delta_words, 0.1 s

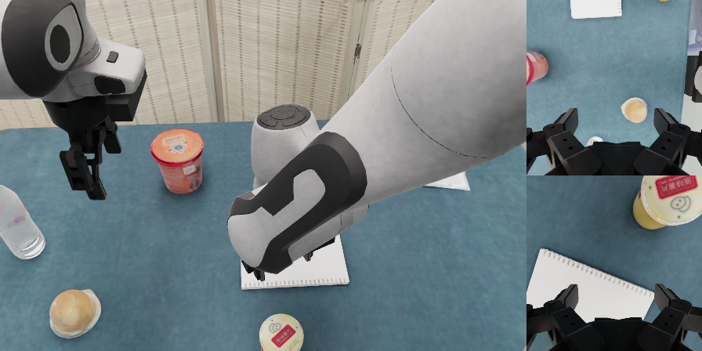R 37 674 405, 4 100 -6, -90 1 -44, 85. L -226 452 427, 1 100 0, 0 0 -100, 85. Camera 767, 0 73 68, 100 0 0

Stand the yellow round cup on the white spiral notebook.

R left 3 up 8 near 31 ccw 4 tipright 1
